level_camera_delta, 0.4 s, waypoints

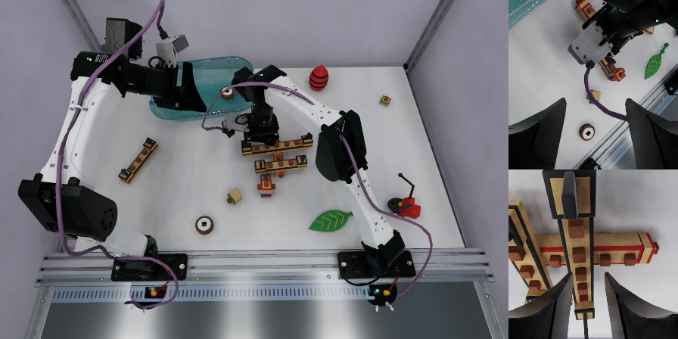R 40 790 533, -7 100 -1, -16 0 99, 31. L -151 576 488, 65 65 39, 74 -45 -50, 63. Camera 872, -1 88 48, 100 1 0

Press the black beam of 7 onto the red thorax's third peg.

R513493493500506491469 L500500500500502499499
